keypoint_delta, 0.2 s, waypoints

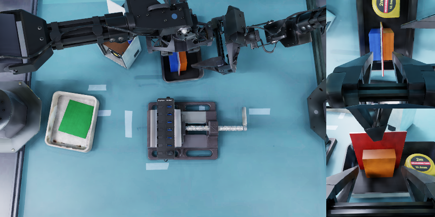R 68 742 323, -92 39 -9, -9 1 100, 66. L 18 690 314, -1 98 17, 99 -1 10, 28. Camera 806, -3 98 22, 100 3 0

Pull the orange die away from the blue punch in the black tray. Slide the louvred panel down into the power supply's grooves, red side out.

R487503500501499503500497494 L500521502501501499492500498
